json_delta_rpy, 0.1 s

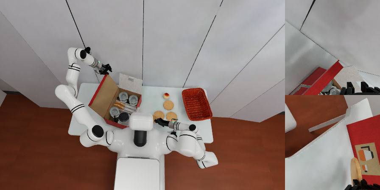R 241 -109 89, 33 75 -58, 35 48 81, 7. L 483 258 391, 31 -30 -90, 52 -75 42, 22. Camera -180 -20 1355, 46 3 -89, 7 -100 1

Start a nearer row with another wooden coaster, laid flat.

{"right": {"position": {"x": -8.8, "y": -2.3, "z": -7.8}, "rotation": {"roll": -0.1, "pitch": -1.3, "yaw": 0.5}, "grip": 0.00}}
